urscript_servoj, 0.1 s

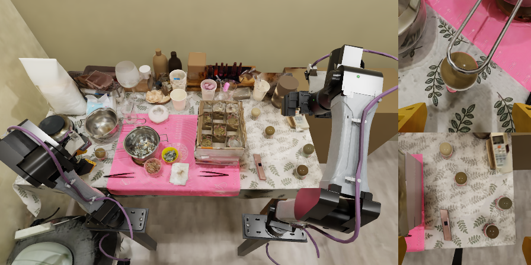R joints -12 77 97 -84 -6 -11, 271 -313 310, 45 1 -89, 0 -100 -1, 93. L joints 59 99 55 -60 38 109, 204 416 60, 43 -48 -77, -72 -70 3, 69. Camera -171 -28 840, 55 3 -84, 5 -100 0
servoj([-0.2146, 1.3431, 1.6908, -1.4618, -0.1062, -0.1953]) # right
rq_move(0) # right
servoj([1.0307, 1.7270, 0.9548, -1.0389, 0.6565, 1.9020]) # left
rq_move(66) # left

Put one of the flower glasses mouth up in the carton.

servoj([0.9710, 1.7494, 0.9221, -0.9245, 0.7099, 1.8265]) # left
rq_move(68) # left
